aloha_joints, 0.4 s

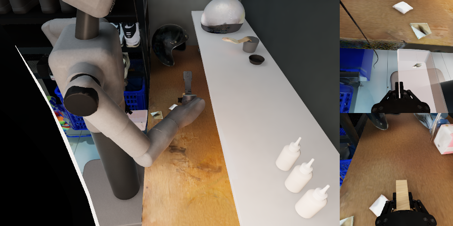R joints 30 3 -57 -73 6 26 36, 381 202 69, 12 81 -57, 99 -14 0, 28. L joints 77 33 9 -108 -26 -23 7, 68 252 -34, 73 -19 -66, -12 -98 15, 3. Camera 160 -720 873, 10 71 -69, 99 -14 0
[1.348, 0.580, 0.151, -1.888, -0.454, -0.401, 0.117, 0.04, 0.520, 0.050, -0.988, -1.266, 0.111, 0.452, 0.624, 0.40]

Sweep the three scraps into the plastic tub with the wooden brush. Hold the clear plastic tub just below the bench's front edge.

[1.320, 0.538, 0.235, -1.907, -0.373, -0.377, 0.192, 0.00, 0.426, 0.206, -1.018, -1.483, 0.109, 0.454, 0.657, 0.00]
